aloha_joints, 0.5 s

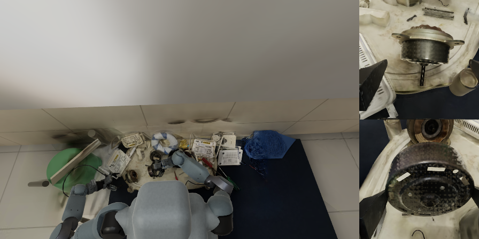R joints -41 73 -27 75 -12 -7 -54, 312 148 108, -14 70 -70, 96 27 8, 93. L joints 86 -35 -24 -64 -27 -28 63, 259 386 118, 33 -74 -59, -89 -45 7, 95. Camera 32 -42 1548, 45 -3 -89, -4 -100 1
[1.498, -0.615, -0.415, -1.111, -0.471, -0.494, 1.104, 0.93, -0.718, 1.281, -0.473, 1.312, -0.201, -0.116, -0.945, 0.91]

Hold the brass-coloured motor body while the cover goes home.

[1.513, -0.647, -0.385, -1.169, -0.236, -0.536, 0.888, 1.00, -0.673, 1.328, -0.531, 1.301, -0.269, -0.197, -0.959, 0.79]
